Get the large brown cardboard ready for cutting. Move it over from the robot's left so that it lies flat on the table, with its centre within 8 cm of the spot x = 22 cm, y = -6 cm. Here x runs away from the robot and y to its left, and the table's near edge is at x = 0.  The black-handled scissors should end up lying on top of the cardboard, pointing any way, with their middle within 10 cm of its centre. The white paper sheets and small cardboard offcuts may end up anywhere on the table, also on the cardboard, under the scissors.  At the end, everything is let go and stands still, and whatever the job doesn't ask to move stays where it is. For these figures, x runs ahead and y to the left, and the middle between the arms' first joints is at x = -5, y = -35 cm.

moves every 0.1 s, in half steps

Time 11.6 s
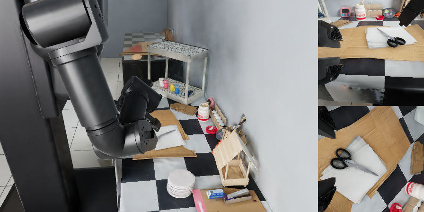C529 R487658488527584548587500450077e473596379 L457662526579561507439579495019e382543539

R500502496
hold
hold
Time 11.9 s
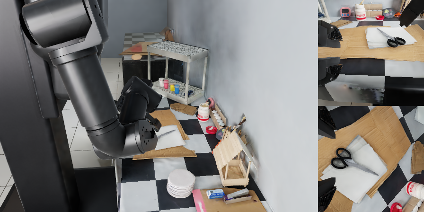C529 R487658488527584548587500450077e473596379 L457662526579561507439579495019e382543539

hold
hold
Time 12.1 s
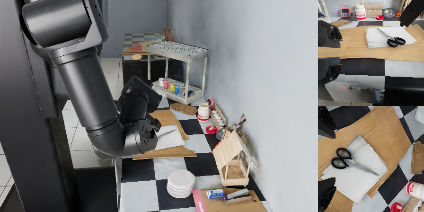C529 R487658488527584547587500450077e473596379 L457662526579561507439579495019e382543539

hold
hold
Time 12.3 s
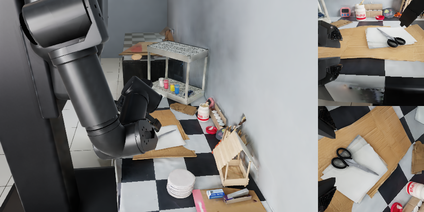C529 R487658488527584547587500450077e473596379 L457662526579561507439579495019e382543539

hold
hold
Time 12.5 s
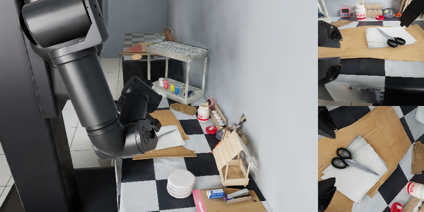C529 R487658488527584547587500450077e473596379 L457662526579561507439579495019e382543539

hold
hold
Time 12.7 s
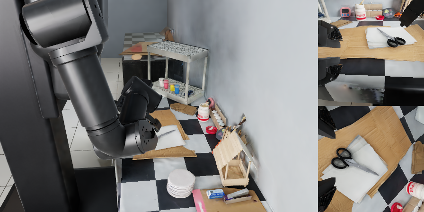C529 R487658488527584547587500450077e473596379 L457662526579561507439579495019e382543539

hold
hold
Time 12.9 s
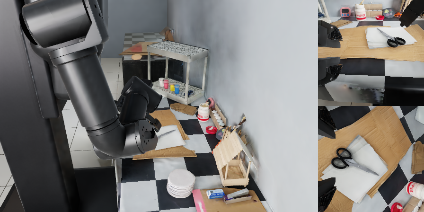C529 R487658488527584547587500450077e473596379 L457662526579561507439579495019e382543539

hold
hold
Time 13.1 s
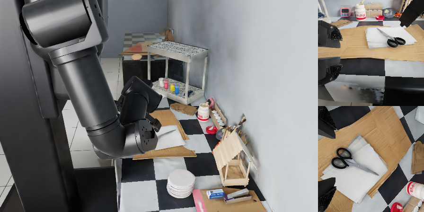C529 R487658488527584547587500450077e473596379 L457662526579561507439579495019e382543539

done
